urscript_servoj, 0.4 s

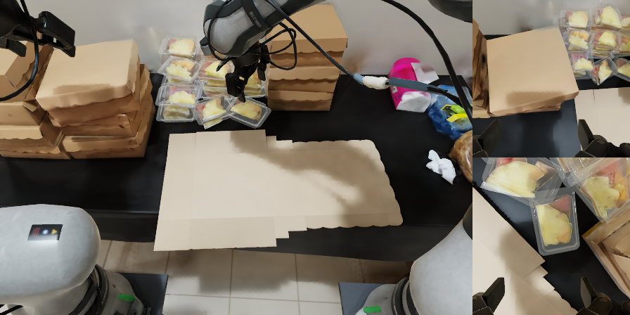R joints 16 24 18 -108 -21 126 -7, 534 -2 170, 5 -16 -99, 80 -59 14, 89. L joints 8 -64 3 -163 -2 128 11, 353 367 412, 50 1 -87, 0 -100 -1, 89. Camera -101 -5 724, 59 5 -81, 5 -100 -3
servoj([0.2867, 0.4108, 0.3220, -1.8817, -0.3655, 2.1933, -0.1262]) # right
rq_move(0) # right
servoj([0.1421, -1.1109, 0.0548, -2.8398, -0.0310, 2.2399, 0.1869]) # left
rq_move(0) # left

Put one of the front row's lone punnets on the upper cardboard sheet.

servoj([0.3381, 0.6819, 0.3169, -1.5413, -0.4029, 2.0403, -0.2654]) # right
